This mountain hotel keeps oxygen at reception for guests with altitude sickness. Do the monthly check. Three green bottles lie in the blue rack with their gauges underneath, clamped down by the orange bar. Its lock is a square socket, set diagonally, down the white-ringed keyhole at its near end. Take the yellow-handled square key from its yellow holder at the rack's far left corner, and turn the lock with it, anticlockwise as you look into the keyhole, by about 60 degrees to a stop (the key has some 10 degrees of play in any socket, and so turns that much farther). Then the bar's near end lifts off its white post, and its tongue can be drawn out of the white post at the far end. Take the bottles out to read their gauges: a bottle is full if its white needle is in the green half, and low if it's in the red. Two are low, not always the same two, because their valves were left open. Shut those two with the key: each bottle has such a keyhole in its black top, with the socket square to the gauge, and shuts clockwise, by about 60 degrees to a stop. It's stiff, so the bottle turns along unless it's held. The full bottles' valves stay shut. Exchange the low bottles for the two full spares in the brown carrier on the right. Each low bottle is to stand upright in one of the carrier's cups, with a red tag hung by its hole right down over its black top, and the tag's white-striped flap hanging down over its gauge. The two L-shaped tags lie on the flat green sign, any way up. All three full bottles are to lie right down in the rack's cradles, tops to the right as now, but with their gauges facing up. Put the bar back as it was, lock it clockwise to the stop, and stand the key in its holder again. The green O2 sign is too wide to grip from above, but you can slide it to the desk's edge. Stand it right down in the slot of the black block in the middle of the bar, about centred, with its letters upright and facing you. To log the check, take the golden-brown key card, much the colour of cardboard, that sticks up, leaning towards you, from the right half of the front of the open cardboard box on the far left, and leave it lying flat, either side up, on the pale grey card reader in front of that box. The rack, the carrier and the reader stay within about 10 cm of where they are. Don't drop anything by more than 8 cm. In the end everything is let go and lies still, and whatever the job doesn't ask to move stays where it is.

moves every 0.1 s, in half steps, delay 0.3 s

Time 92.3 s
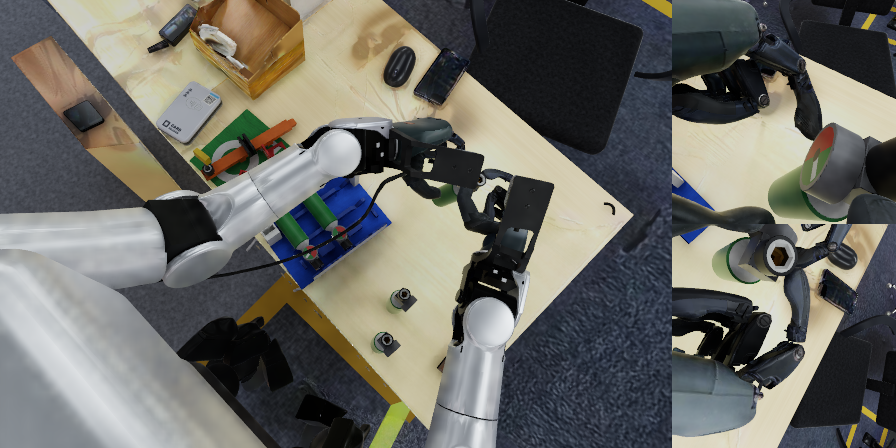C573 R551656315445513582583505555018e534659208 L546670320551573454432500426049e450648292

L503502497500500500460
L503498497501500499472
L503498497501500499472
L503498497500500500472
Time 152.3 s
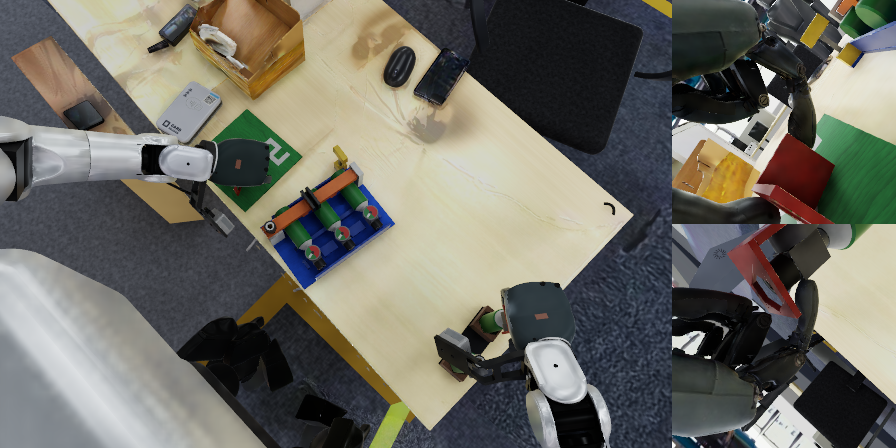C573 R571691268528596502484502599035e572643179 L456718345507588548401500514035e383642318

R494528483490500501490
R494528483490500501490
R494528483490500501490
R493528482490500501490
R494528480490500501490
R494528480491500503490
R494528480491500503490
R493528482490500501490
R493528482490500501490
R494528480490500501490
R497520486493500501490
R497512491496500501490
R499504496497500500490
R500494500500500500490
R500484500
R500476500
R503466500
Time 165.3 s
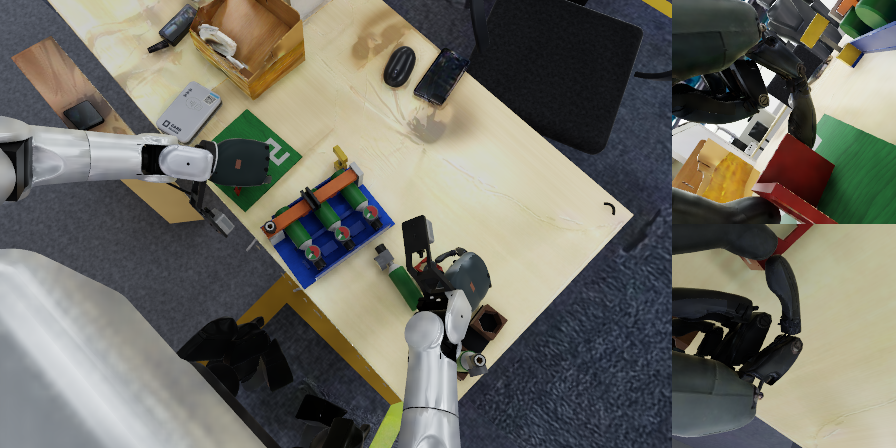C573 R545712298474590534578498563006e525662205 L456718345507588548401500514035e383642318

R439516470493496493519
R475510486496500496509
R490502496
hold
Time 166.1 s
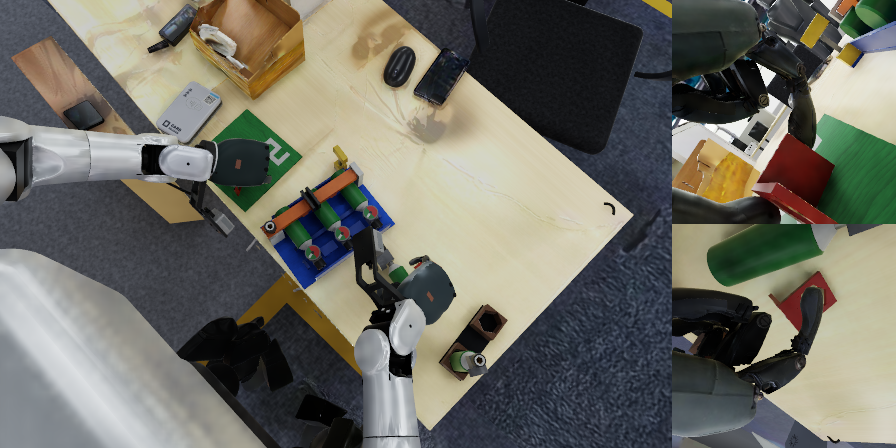C573 R530712291483595527575495566045e519666199 L456718345507588548401500514035e383642318

R507528499
R506532500
R504530501
R503526503
R503522503
R501510504500502500460
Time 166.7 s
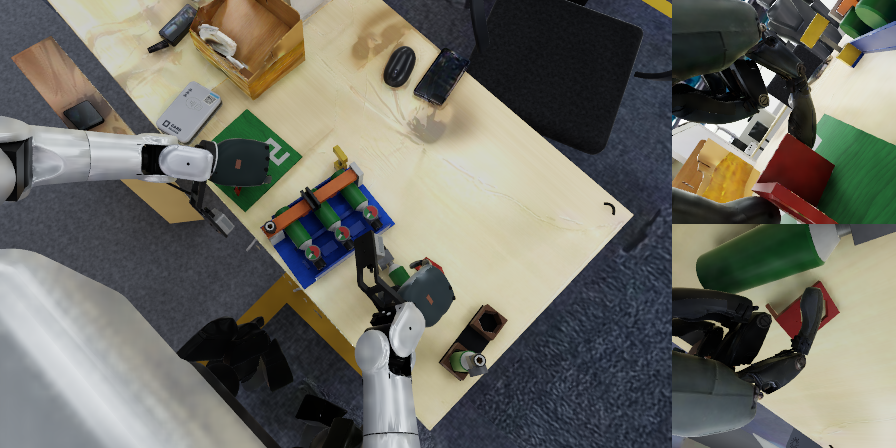C573 R531718291483595527576495565045e519665200 L456718345507588548401500514035e383642318

R500502503500502500460
R499500501499500499471
R500500500499500499471
R501500501500500500470
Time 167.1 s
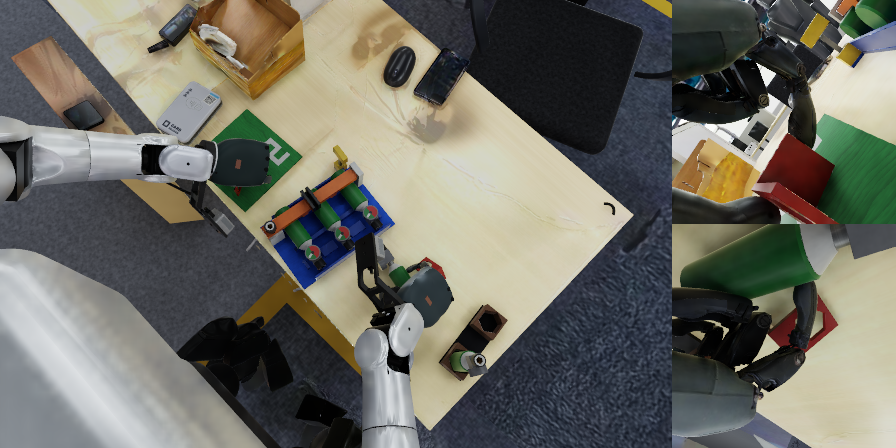C573 R531721291483595527576495565033e518664202 L456718345507588548401500514035e383642318

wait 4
R492492491500492500490
R482482484500486500490
R478488474499464499490
R475498469499442499490
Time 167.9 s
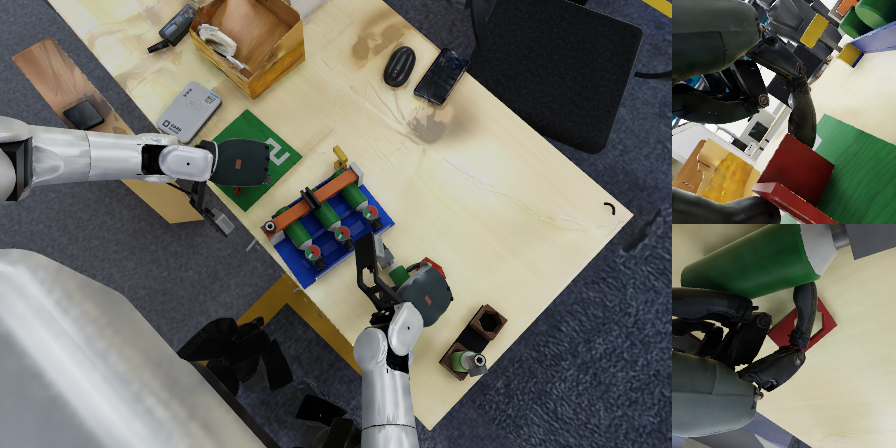C573 R530720291483595527574495567033e519665200 L456718345507588548401500514035e383642318

R483502469499436499490
R487500473500436497490
R489498486501436496490
R490502493500436497490
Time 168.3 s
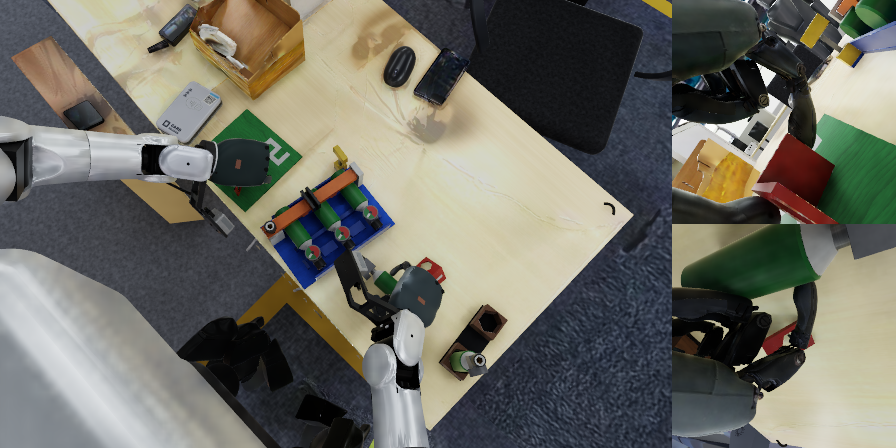C573 R522719286473595518545496589033e526666195 L456718345507588548401500514035e383642318

R493502501501436499490
R493502504501436499490
R501504507501460496490
R506504511501484496490
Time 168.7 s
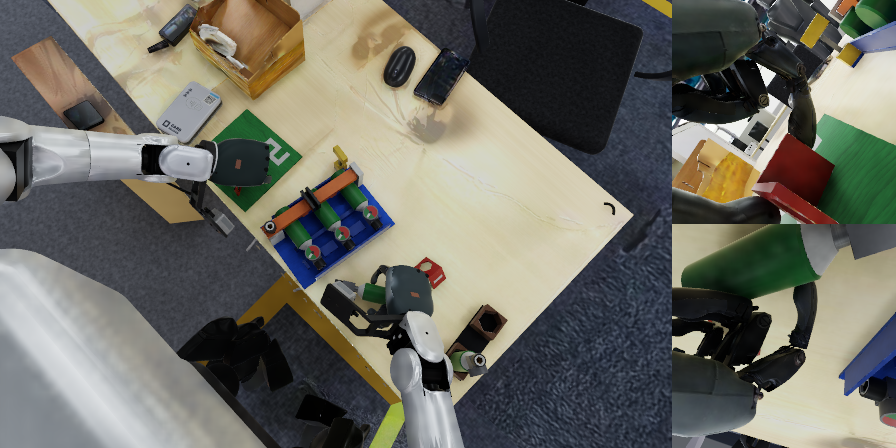C573 R517720283467594503497495600033e537663196 L456718345507588548401500514035e383642318

R499502507501494499518
R499498504501498501518
R499498501501498501514
R499500501500500500505
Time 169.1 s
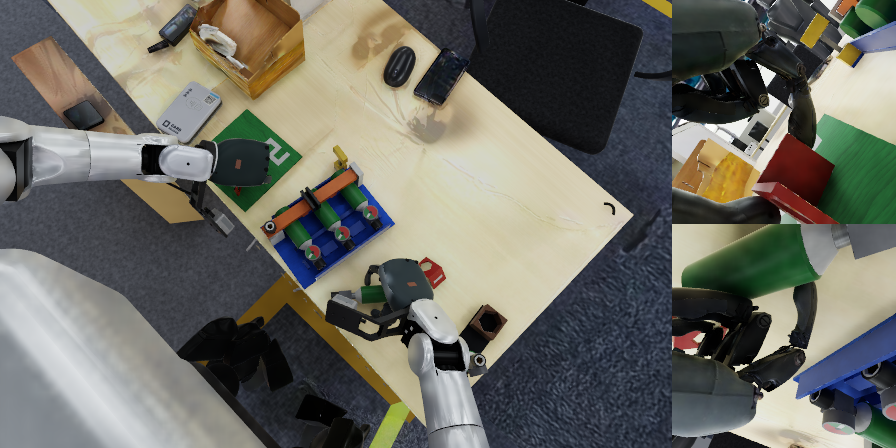C573 R517721284469595497478495597033e540660203 L456718345507588548401500514035e383642318

hold
hold
hold
R499498499500502492500
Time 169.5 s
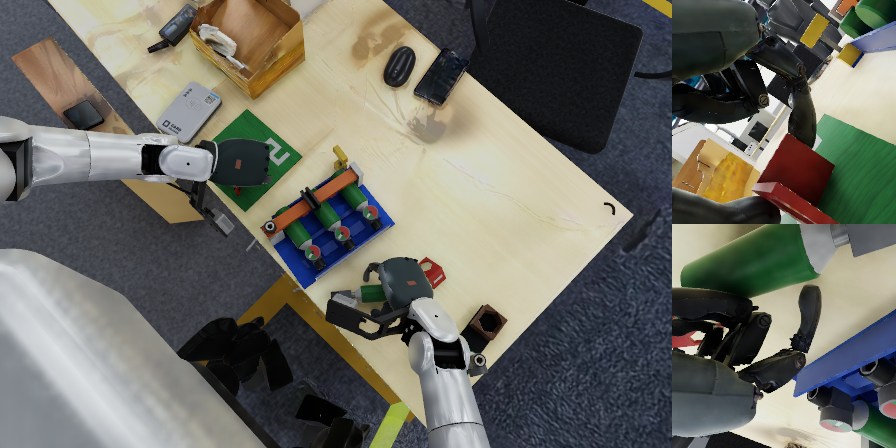C573 R517721284469595498477495597042e540660203 L456718345507588548401500514035e383642318

R499498499502504484500
R496500496502506470500
R496500496502508459500
R490498496502508459500
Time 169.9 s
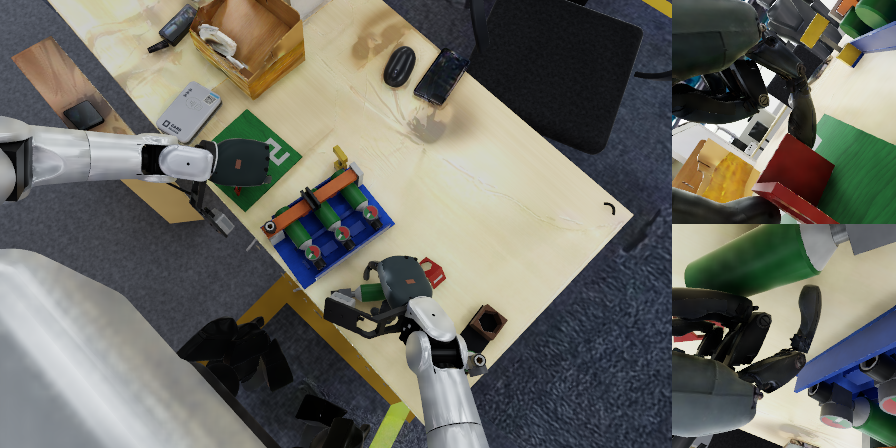C573 R517720285478598499479496598042e540660202 L456718345507588548401500514035e383642318

R490502496502510459500
R487502498502510459500
R486504500503508460500
R487502501503506472500
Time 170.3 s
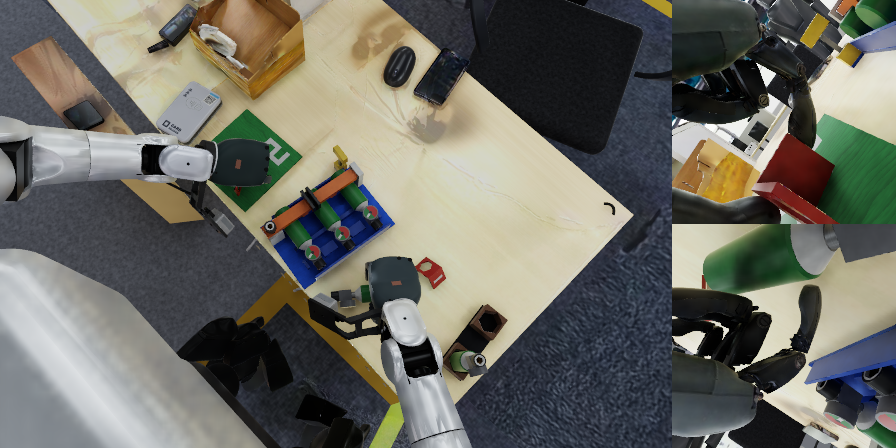C573 R517721284507600501485500599042e537662200 L456718345507588548401500514035e383642318

R490502499500504483500
R494502497500502492500
R496502499e484506496
Re487504496
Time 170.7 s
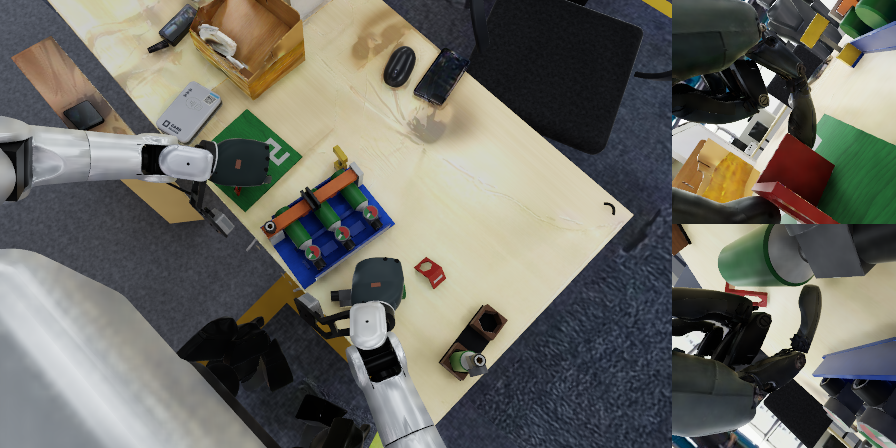C573 R516721284529596501490502599042e533663201 L456718345507588548401500514035e383642318

R493506496
R496504496
R497502497
hold
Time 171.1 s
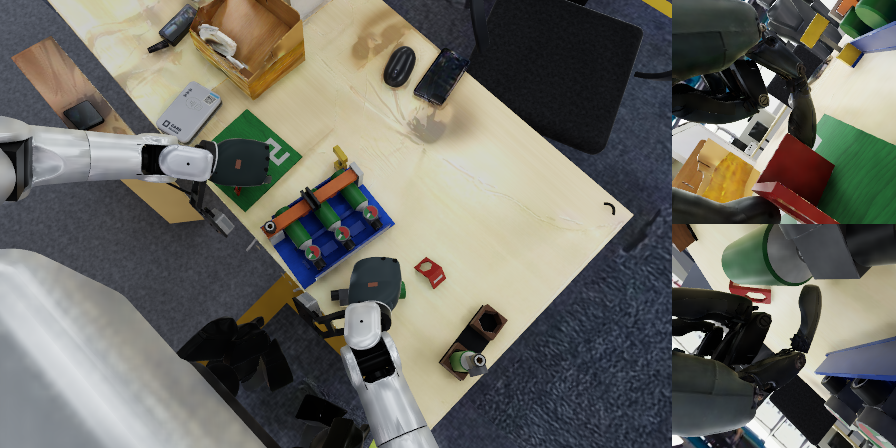C573 R515721284531595502490501600042e531663201 L456718345507588548401500514035e383642318

hold
hold
R500500500500500500460
R500500500500500500460
R500500500500500500471
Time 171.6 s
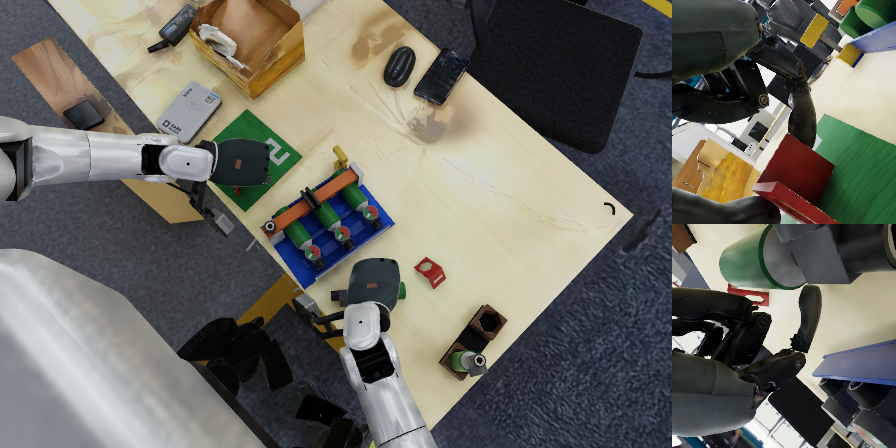C573 R515721284530595501490502600042e531664201 L456718345507588548401500514035e383642318

R500500500500500500471
R500500500500500500471
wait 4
R500484500
R500468500
R508450500503502503490
R514438497503504506490
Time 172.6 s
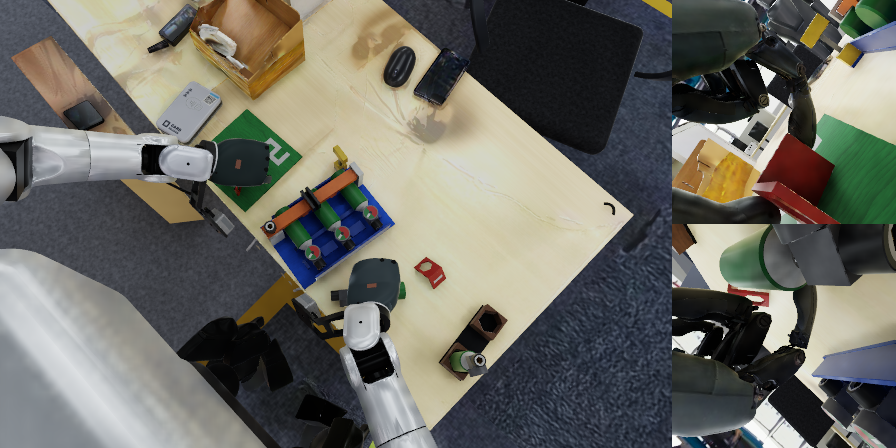C573 R515720284530595501490502599033e531664200 L456718345507588548401500514035e383642318

R542438492510512521490e520508461
R564442488515520535490e526510444
R571454475515522538490
R571452475517520540490
